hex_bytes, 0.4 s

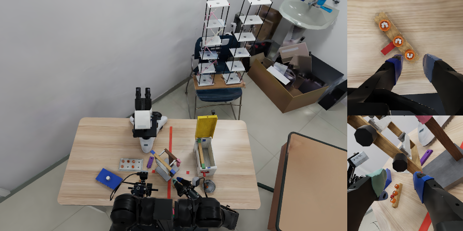R 20 1209 317, -72 2 69, 50 70 51, 35. L -157 1271 285, 4 95 30, 100 -2 -8, 26. Camera 1325, 1 85 52, 100 -1 0

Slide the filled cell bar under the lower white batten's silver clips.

800800800800800800A4B7E4781828665A1FA5EBDE
